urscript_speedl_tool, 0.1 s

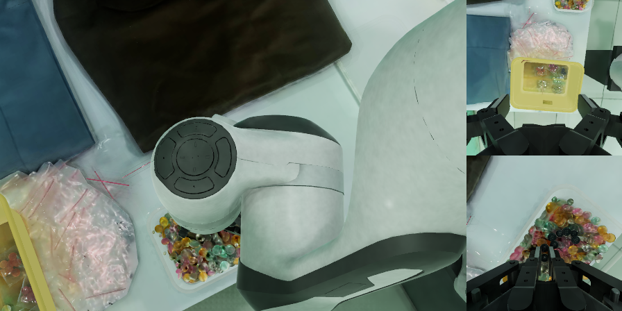R -32 794 113, 0 100 0, 89 0 -45, 9. L -302 541 47, 1 100 -1, 49 -1 -87, 85. Camera 854, 0 97 24, 100 0 0

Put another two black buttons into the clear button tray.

speedl(in_tool([0.000, 0.000, 0.000, 0.00, 0.00, 0.00]), a=5) # right
rq_move(255) # right
speedl(in_tool([0.000, 0.000, 0.000, 0.00, 0.00, 0.00]), a=5) # left
rq_move(0) # left
